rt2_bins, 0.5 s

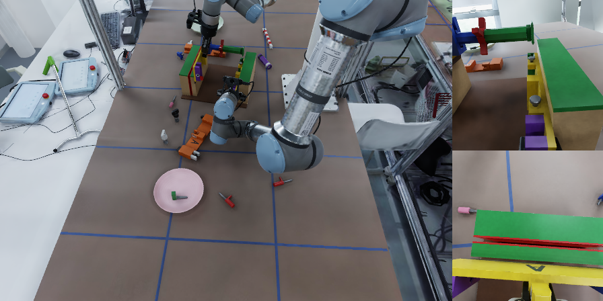R 529 -48 199, 21 -4 -98, -14 -99 1, 21. L 385 97 89, -11 -86 -50, -98 17 -8, 31. Camera 377 1112 1026, 3 -58 -82, -100 -4 0

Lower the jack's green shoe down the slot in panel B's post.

0 130 128 123 128 128 128 254 128 128 128 128 132 128 255
